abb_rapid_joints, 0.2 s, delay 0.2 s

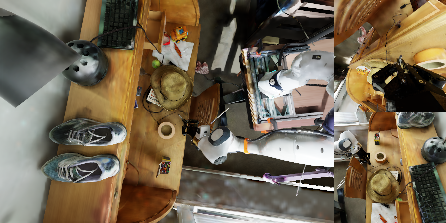R joints 74 53 -50 -111 -8 147 97, 606 176 59, 32 -56 -77, 83 56 -7, 7. Camera 718 148 944, -1 -6 -100, -99 12 0
MoveAbsJ [73.6,52.5,-50.4,-110.8,-7.8,146.8,97.0], vmax, fine, tool0;
g_MoveTo 6.8;

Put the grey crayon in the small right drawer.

MoveAbsJ [77.9,42.2,-59.2,-117.3,-12.3,144.8,92.7], vmax, fine, tool0;
g_MoveTo 0.2;
